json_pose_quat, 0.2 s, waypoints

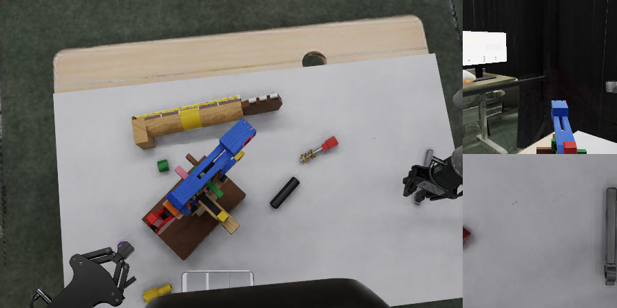R 219 -328 92, -18 29 -94, -46 -87 -18, 19. L 170 157 289, 65 -73 -21, -75 -67 0, 0. Camera 147 14 1018, 19 -2 -98, -11 -99 0
{"right": {"position": [0.219, -0.328, 0.092], "rotation": [0.123, -0.958, 0.227, 0.123], "gripper": 0.019}, "left": {"position": [0.170, 0.157, 0.289], "rotation": [0.257, 0.711, -0.318, 0.573], "gripper": 0.000}}

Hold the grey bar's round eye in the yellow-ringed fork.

{"right": {"position": [0.219, -0.334, 0.088], "rotation": [0.102, -0.961, 0.220, 0.135], "gripper": 0.017}}
